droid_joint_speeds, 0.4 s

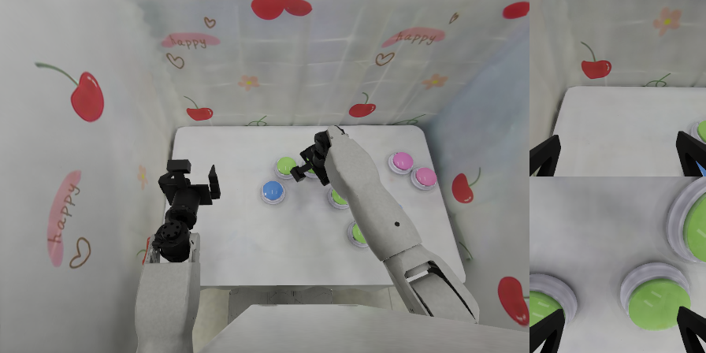R joints -12 -10 25 78 77 8 85, 528 -109 87, 0 0 -100, 86 50 0, 89. L joints -31 3 3 -125 4 27 0, 441 244 295, 92 0 -39, 1 -100 1, 89. Torso joints -130. Base. Head 0 66. Camera 160 59 901, 40 1 -92, 0 -100 -1

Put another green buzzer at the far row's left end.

[0.38, -0.31, -0.24, 0.40, -0.15, -0.20, 0.00, 0.00, 0.00, 0.00, 0.00, 0.00, 0.00, 0.00, 0.00, 0.01, 0.000, 0.000, 0.000, 0.000, 0.00, 0.00]
